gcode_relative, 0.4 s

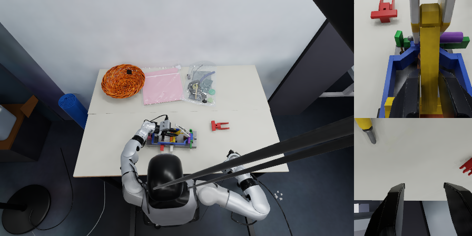R 189 -335 96, 50 -30 -81, 72 66 20, 36. L 331 -36 94, -10 -91 -39, -99 10 0, 14. Camera -104 -33 1046, 49 -1 -87, -5 -100 -2

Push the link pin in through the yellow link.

T1 G91 G1 X-23.5 Y-2.8 Z-14.3 A-1.7 B4.7 C0.1 S36.3
T2 G91 G1 X0.0 Y0.0 Z0.0 A0.0 B0.0 C0.0 S10.2
